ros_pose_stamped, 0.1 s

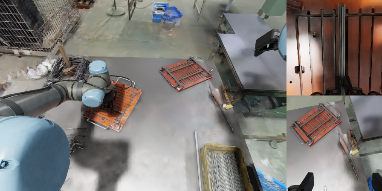R 544 -421 485, 47 -9 -88, -19 -98 0, 88. L 601 165 43, 0 0 -100, 94 -35 0, 9. Camera 159 -50 768, 60 4 -80, 6 -100 0
right_pose: {position: {x: 0.5436, y: -0.4210, z: 0.4855}, orientation: {x: 0.965, y: -0.091, z: 0.245, w: 0.022}}
right_gripper: {position: 0.0876}
left_pose: {position: {x: 0.6009, y: 0.1652, z: 0.0429}, orientation: {x: -0.822, y: -0.569, z: -0.001, w: 0.002}}
left_gripper: {position: 0.0093}

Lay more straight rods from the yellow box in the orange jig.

right_pose: {position: {x: 0.5434, y: -0.4211, z: 0.4853}, orientation: {x: 0.965, y: -0.091, z: 0.246, w: 0.022}}
left_pose: {position: {x: 0.6087, y: 0.1598, z: 0.0386}, orientation: {x: -0.823, y: -0.569, z: -0.001, w: 0.003}}
left_gripper: {position: 0.0002}
